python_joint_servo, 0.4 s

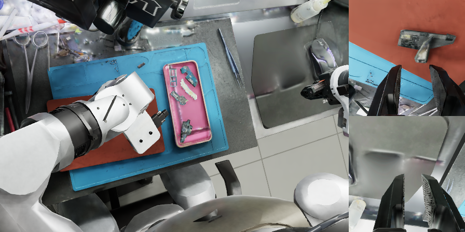R joints -48 -113 75 -5 -92 -51 -21, 123 -366 90, 0 -1 -100, -8 100 -1, 17. L joints -95 34 -105 -9 0 13 -60, 224 26 46, 0 1 -100, -34 94 1, 30. Camera 210 140 702, -6 -33 -94, -34 -88 33
right.servo_j([-0.832, -1.970, 1.315, -0.079, -1.601, -0.881, -0.367])
right.gripper.move(0.017)
left.servo_j([-1.659, 0.600, -1.831, -0.161, -0.007, 0.227, -1.053])
left.gripper.move(0.030)

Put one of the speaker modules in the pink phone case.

right.gripper.move(0.016)
left.servo_j([-1.639, 0.627, -1.864, -0.155, 0.036, 0.171, -1.020])
left.gripper.move(0.031)
